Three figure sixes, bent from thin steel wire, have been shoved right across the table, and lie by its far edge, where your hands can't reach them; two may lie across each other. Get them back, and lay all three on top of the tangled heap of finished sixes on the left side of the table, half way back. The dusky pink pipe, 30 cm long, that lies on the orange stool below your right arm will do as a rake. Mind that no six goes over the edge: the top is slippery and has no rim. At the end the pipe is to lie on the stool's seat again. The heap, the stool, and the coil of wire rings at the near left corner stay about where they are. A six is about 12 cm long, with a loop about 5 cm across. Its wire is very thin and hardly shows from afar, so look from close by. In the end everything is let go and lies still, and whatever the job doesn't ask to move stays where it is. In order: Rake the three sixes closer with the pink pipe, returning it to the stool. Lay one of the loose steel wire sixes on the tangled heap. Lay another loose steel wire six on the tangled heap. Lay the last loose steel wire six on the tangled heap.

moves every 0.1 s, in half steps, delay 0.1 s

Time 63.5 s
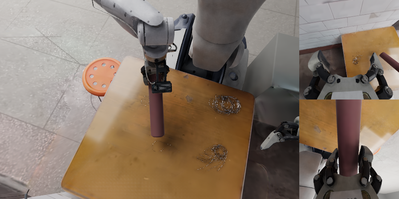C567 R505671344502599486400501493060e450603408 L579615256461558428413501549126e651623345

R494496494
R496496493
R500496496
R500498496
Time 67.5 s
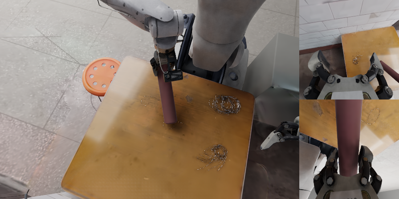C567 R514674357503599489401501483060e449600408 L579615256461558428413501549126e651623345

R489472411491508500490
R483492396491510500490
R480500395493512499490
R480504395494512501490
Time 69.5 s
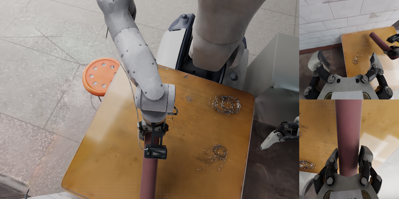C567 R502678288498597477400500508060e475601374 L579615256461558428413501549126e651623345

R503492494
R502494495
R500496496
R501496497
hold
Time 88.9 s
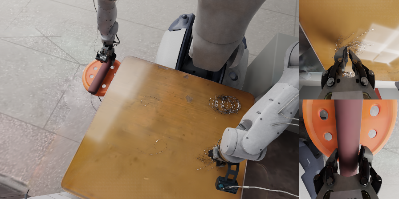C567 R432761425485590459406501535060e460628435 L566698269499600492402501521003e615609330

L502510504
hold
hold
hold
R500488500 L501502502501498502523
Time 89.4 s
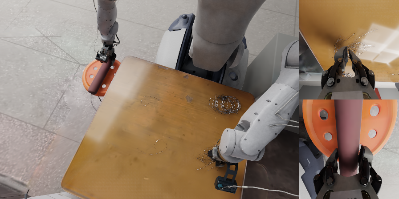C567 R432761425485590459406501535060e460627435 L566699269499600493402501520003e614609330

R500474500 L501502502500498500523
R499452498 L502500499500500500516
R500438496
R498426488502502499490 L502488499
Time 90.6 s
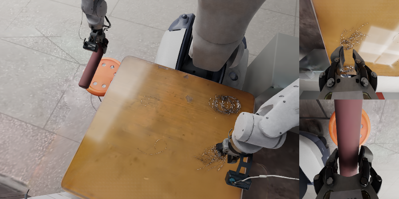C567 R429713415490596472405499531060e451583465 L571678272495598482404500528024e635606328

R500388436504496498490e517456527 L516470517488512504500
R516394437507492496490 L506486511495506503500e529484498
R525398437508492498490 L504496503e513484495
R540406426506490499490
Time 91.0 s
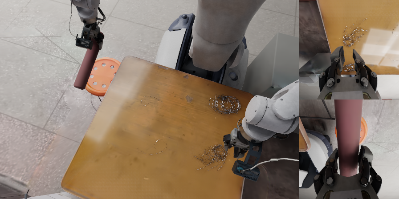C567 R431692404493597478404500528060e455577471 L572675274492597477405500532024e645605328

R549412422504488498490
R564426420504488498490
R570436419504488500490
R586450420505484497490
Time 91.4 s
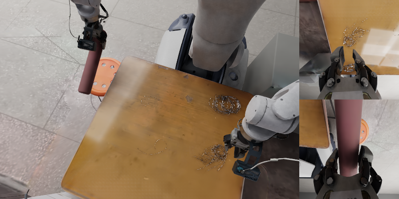C567 R441678392495598483402499522060e454577470 L572675274492597477405500533024e645604328

R589460421504484498490
R595468424504486498490
R596472426504486500490
R596476426504484498490
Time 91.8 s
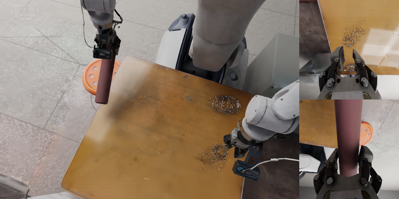C567 R461671376497599488401499513060e448585456 L572675274492597477405500533024e645604328

R596476426502484499490
R596476428503486501490
R597474427504484498490 Le502490495
R597474427504484498490e504548380 Le502488495
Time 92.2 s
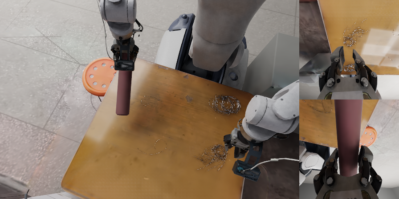C567 R480667362499600492400500503060e445593435 L572675275492597477405499532024e645603328

R592476426504486500490e514540374
R594486434505488497490
R587492438504488498490
R568512452503492501490
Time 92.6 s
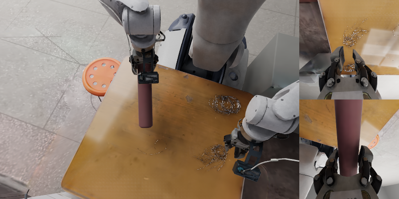C567 R496664350501600495400500495060e447598415 L573675274492597477405500533024e645602327

R552530465
R533536482e516494457
R523532492e509486470
R505516497
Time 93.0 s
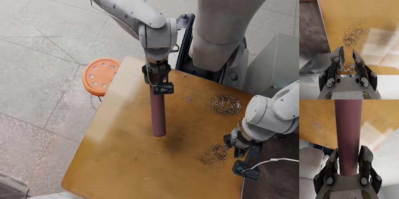C567 R506669344501600495400500493060e451598402 L572675274492597477405500533024e645602327

R502504499
hold
hold
R503502489
R504502478
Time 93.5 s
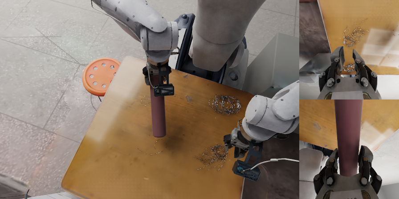C567 R507670343500600496400500493060e452597400 L572675274492597477405500533024e645602327

R504504461499498498490
R505506450e516480462
R504514452e518478461
R498520458
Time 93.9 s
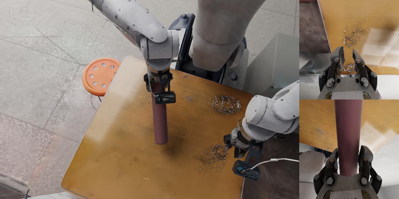C567 R508672336502600495400501492060e454597396 L572675274492597477405500533024e645602327

R499532478
R502538495
R507536512503498501490
R512528518e501498497
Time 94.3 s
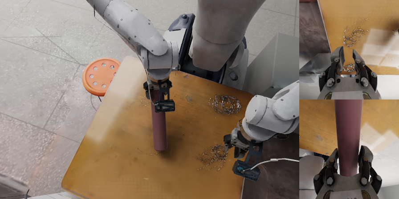C567 R507677332501600495400500493060e456597392 L572675274492597477405500533024e645602327

R521516530500494500490e496492502
R524508544503492501490
R530504556502490499490
R532504560500488500490
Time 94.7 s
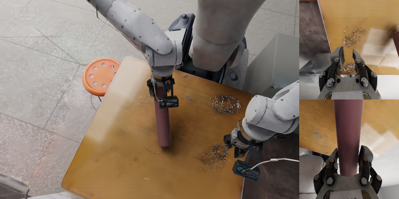C567 R511680337501600495401500489060e456597393 L572675274492597477405500533024e645602327

R528506557502488499490
R525504550502488499490
R517504536502492499490
R515504528502494499490
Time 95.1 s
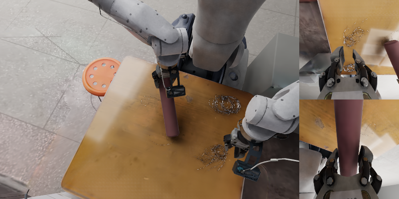C567 R517680348502600495402501481060e454597395 L572675274492597477405500533024e645602327

R507504517
R503502510
R500502504
R500502504
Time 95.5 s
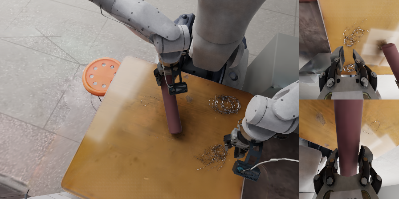C567 R517681349502600495402501480060e454597396 L572675274492597477405500533024e645602327

R502502504
R502502504
R502502504
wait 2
R500488500
R499474498
R487452498
R476434493494502501490
R443452512491508500490
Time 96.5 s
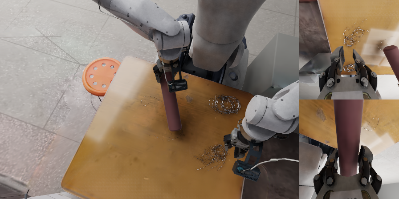C567 R516675351501600497402501480060e452595399 L572675274492597477405500533024e645602327

R415478532488512499490
R398500550491514500490
R400504554491512500490
R400506554489512501490
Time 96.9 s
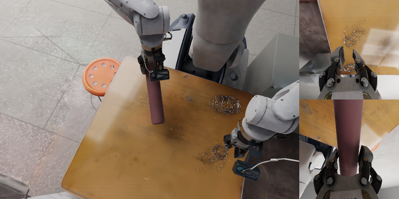C567 R497672360501600490401500488060e445590422 L572675274492597477405500533024e645602327

R400506554488514499490
R400506554490514498490
R397506553491514500490
R398508555491514500490
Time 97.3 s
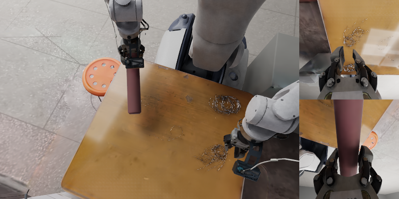C567 R476674371500599483400500496060e446588449 L572675274492597477405500533024e645602327

R396508556491514500490
R394510557492516502490
R393510555492516502490
R397516558491516500490
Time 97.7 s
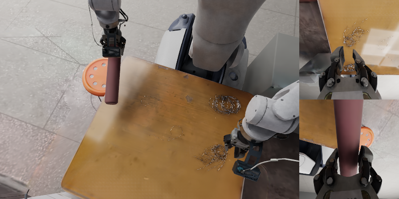C567 R456676383499598478400500505060e454584469 L572675274492597477405500533024e645602327

R398524559489516501490e532468547
R405540564490516503490e522468529
R411552571495516503490
R428568568494514501490
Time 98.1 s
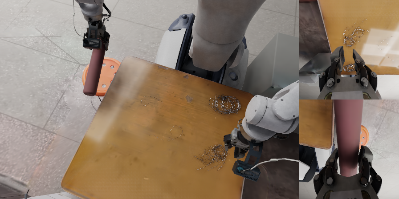C567 R440682393496596471401500514060e459581476 L572675274492597477405500533024e645602327

R440580566494514501490
R460592565496512500490
R473600560496510500490
R488608554498510501490
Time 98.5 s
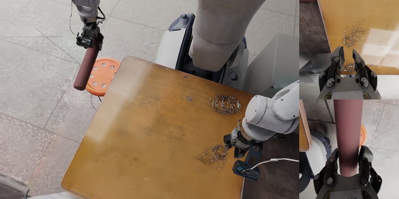C567 R429701406492594466403501523060e456582472 L572675274492597477405500533024e645602327

R498610551498510501490e457522432
R505610547498508501490e453530412 L488498511502504499500e494490494
R509612554501506502490 L477498521502508499500e489490492
R510612553501504502490 L454494541503514496500
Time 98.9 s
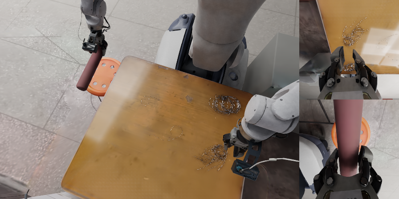C567 R429720413490592463405501530060e450588460 L571675276492597478406500534024e644601327

R510612552501504502490 L435496560507518496500
R509602547501502502490 L417494574509524495500
R509594543503500501490 L416492577511526494500
R505572531 L413492579511528494500
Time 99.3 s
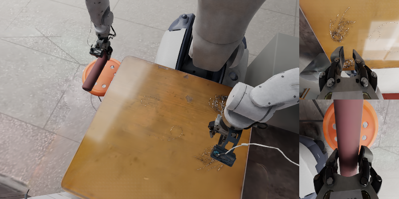C567 R431741421487592463406501534060e447603439 L558674288493598484411501546024e636601325

R501554518499500503490 L414494576508526494500
R497542506 L413512571508524494500
R497540504 L412528565509522495500
R496538500e525542505 L428550548505514497500e416506518
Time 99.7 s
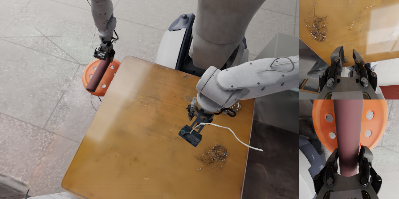C567 R432752425487592463406500534060e452617433 L540675303494600492421500561024e620601325

R495536498e529542507 L438566533504506498500e424512523
R493532499 L465558512
R495530498 L480544509
R494516497 L493524504
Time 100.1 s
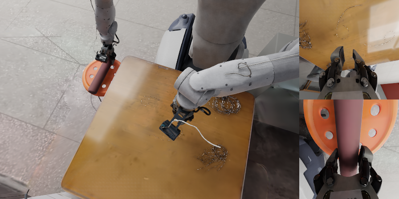C567 R432760425487592463406500534060e458625434 L529685308495600494424500565024e607603329

R494504497 L497508504
R494498497
R495498496
R495498496
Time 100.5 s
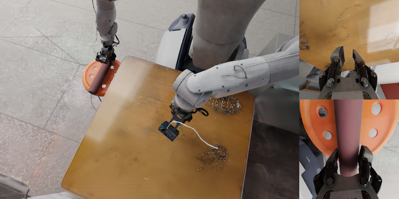C567 R432761425487592463406500534060e459627434 L529687309495600494424500565024e606604330

R495498496
R495498496
R496500497
hold
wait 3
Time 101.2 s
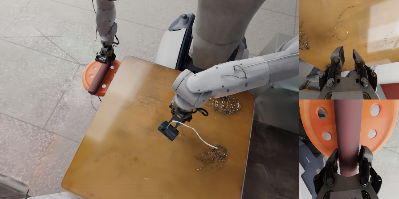C567 R432761425486592463406500534060e459627434 L529687309495600494424500565024e605604330

R500500500499502498539 L495512496
R500500500499502498539 L493522490
R500500500500500500533 L488540482498502501500
R503500501502500499513 L486554474
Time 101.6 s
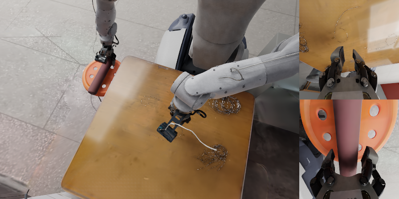C567 R431761424486592462406500535096e460627434 L527691307494600494425500566024e602605332

L490552481
L494544485
R499486503 L497534490
R501474502 L502528495
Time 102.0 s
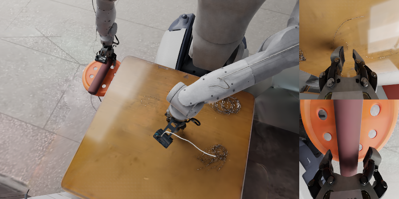C567 R432760425487592463406501535097e457624434 L525700304494600494425500566024e595607337

R499448498 L503520496
R502430495 L502514499
R499420494 L500508500
R503420494 L500506500
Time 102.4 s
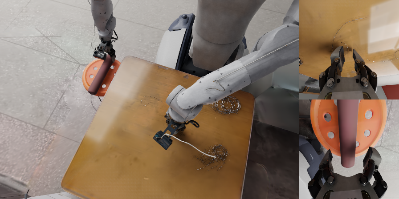C567 R431748425486592463406500534097e451612437 L525703304495600494425500566024e593608339

R503440494 L501504497
R502458492
R503480494e497478524
R500492496
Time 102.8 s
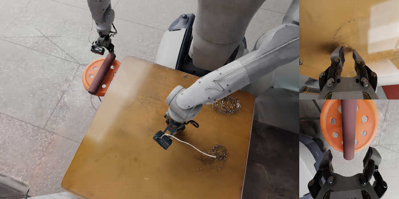C567 R431739425487592463406500535097e447602442 L525703304495600494425500566024e593608339

hold
hold
hold
hold
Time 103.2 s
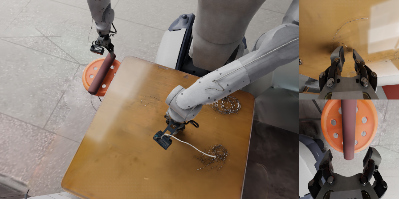C567 R432738424487592463406501535097e447601444 L525703304495600494425500566024e593608339

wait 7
L502504499498500501476
L502504499498500501476
L501504502500500500488
L502500499
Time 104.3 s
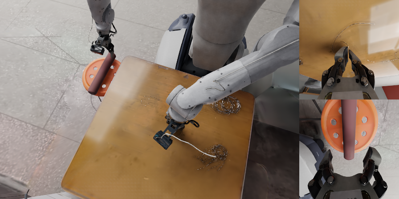C567 R432738424487592463406501535097e447601444 L525703303494600494425500566001e593609339

hold
hold
L500488500
L500476500
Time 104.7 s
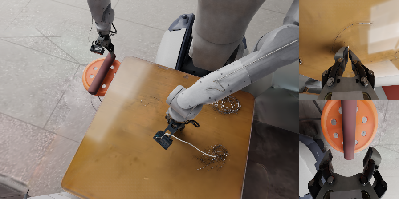C567 R432738424487592463406501535097e447601444 L525703304494600494425500566001e594608338

L501456493
L504444491
L505450488
L506464490
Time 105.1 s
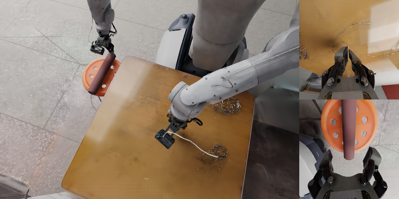C567 R432738424487592463406501535097e447601444 L527694303495600494425500566001e599606334

L503480494
L500490496
L497496499
L496496497
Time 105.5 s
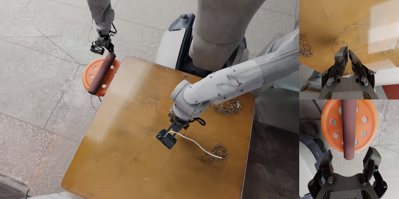C567 R432738424487592463406501535097e447601444 L527692302495600494425500566001e601605332

L496496497
hold
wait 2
L511500494
L521498489500498500500
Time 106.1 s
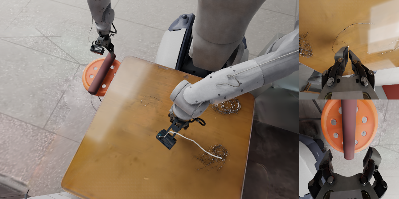C567 R432738424487592463406501535097e447601444 L527692302494600493425500566001e602605332

L544498476500494500500
L559496471500492500500
L580496459500490500500
L590496456500490500500
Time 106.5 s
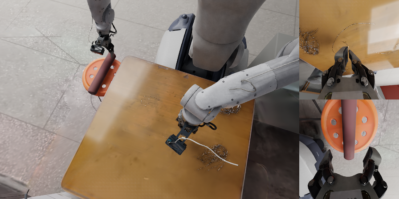C567 R432738424487592463406501535097e447601444 L536691297494600493422500563001e610604329

L597496453500490500500
L595496453502488499500
L592496455500488500500
L588496457500490500500
